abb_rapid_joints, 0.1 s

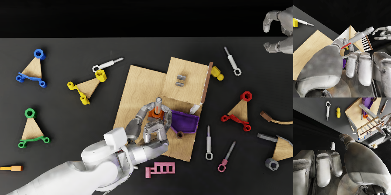R joints 69 -47 38 70 -113 32 10, 583 -269 250, 2 26 -97, -100 5 0, 30, tips -50 -75 196, -46 -113 196, -26 -77 96, -8 -80 90, 10 -86 79. L joints 40 -46 17 107 107 -2 -1, 414 5 175, 98 -22 1, -22 -98 -1, 13, tips -44 84 190, -43 105 191, -25 79 99, -6 81 93, 14 87 84. Camera 260 33 1030, 20 0 -98, 2 -100 0
T_ROB_R: MoveAbsJ [68.7,-47.0,38.0,69.7,-112.7,31.7,10.4], vmax, fine, tool0;
T_ROB_R: g_MoveTo 30.0;
T_ROB_R: Set_thumb [-49.5,-74.8,196.3];
T_ROB_R: Set_index [-45.9,-112.5,196.1];
T_ROB_R: Set_middle [-26.4,-77.1,95.7];
T_ROB_R: Set_ring [-8.3,-80.1,90.2];
T_ROB_R: Set_little [9.9,-86.3,79.1];
T_ROB_L: MoveAbsJ [40.3,-45.9,17.4,106.8,106.6,-1.8,-1.0], vmax, fine, tool0;
T_ROB_L: g_MoveTo 12.7;
T_ROB_L: Set_thumb [-43.6,84.4,190.3];
T_ROB_L: Set_index [-42.6,104.7,190.6];
T_ROB_L: Set_middle [-24.8,79.4,98.6];
T_ROB_L: Set_ring [-5.6,81.1,93.1];
T_ROB_L: Set_little [13.8,86.8,83.6];

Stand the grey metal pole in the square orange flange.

T_ROB_R: g_MoveTo 32.0;
T_ROB_R: Set_thumb [-49.5,-75.1,196.2];
T_ROB_R: Set_little [9.9,-86.3,79.0];
T_ROB_L: MoveAbsJ [40.0,-45.6,17.3,106.5,106.3,-1.5,-1.4], vmax, fine, tool0;
T_ROB_L: g_MoveTo 0.0;
T_ROB_L: Set_thumb [-43.5,84.4,190.3];
T_ROB_L: Set_index [-42.5,104.5,190.5];
